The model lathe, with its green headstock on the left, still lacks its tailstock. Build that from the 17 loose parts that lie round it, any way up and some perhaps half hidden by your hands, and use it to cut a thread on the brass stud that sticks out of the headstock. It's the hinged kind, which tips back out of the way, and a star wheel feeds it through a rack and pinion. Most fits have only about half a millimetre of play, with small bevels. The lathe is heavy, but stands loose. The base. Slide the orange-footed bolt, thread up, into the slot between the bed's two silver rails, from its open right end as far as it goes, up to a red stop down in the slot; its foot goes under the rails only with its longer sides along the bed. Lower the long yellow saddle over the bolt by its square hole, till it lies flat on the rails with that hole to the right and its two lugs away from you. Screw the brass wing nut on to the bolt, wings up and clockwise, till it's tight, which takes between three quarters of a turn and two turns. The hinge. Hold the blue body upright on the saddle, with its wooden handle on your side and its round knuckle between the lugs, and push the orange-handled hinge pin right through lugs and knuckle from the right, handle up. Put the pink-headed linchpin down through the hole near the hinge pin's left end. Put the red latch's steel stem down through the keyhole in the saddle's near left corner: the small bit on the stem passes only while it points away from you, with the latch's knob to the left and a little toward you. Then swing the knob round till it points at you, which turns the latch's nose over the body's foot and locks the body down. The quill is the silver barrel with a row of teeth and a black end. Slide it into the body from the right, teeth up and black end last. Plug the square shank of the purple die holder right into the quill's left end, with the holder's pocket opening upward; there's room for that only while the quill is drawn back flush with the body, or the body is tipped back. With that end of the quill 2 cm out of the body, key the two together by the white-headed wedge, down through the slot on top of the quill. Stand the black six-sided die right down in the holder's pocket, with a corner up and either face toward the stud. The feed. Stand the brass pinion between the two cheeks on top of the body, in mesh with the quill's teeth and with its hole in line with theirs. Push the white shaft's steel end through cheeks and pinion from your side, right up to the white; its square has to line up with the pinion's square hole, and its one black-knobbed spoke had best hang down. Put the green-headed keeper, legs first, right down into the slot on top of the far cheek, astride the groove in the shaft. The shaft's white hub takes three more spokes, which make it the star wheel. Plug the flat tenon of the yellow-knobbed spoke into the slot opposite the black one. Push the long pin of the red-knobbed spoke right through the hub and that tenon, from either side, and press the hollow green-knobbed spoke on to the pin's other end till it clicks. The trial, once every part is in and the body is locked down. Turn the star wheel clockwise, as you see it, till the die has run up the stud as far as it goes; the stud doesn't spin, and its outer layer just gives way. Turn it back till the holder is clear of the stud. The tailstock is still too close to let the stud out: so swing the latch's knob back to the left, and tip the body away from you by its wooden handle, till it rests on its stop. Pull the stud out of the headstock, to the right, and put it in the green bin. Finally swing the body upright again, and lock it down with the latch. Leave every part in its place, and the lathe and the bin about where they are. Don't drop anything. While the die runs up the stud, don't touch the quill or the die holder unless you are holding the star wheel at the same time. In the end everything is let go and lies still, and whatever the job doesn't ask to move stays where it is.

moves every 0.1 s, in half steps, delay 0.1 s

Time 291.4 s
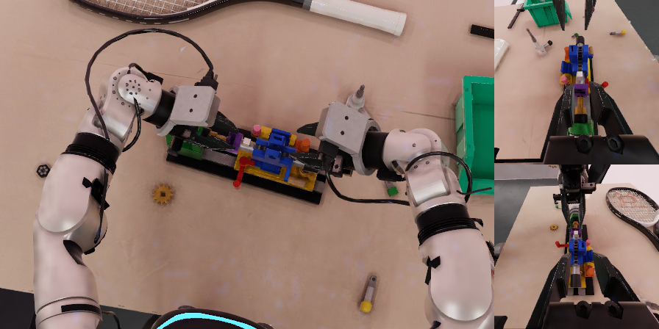C574 R518704315418552525528498596032e558668260 L497711319583553481476502403021e448678283

L436476478502474498519
L455484468499478496511
L476486464498480492500
L460488471500470492500
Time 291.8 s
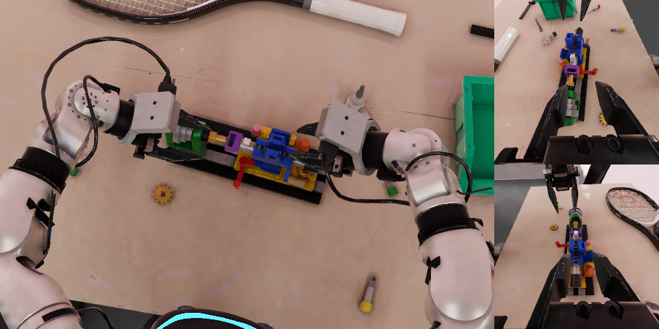C574 R518704315418552525528498596032e558668260 L485708315584553492490502401040e432674275

L457490480501474496500
L463488479503474493500
L453492481503468493500
L456494486503472495500
